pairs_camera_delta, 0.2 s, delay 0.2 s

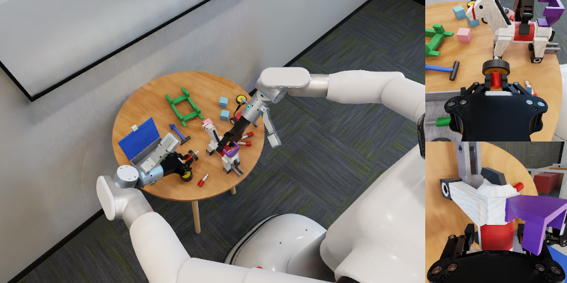R 42 22 982, -55 75 37, -53 4 -85, 54. L -86 62 957, 61 -20 77, 68 64 -37, 15. Camera 932, 0 -50 -86

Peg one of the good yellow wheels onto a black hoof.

R: position x=-1 y=+4 z=+1 rotation rx=-0.1 ry=+0.2 rz=+0.0 grip=-54 | L: rotation rx=+0.0 ry=+0.1 rz=+0.0 grip=-15
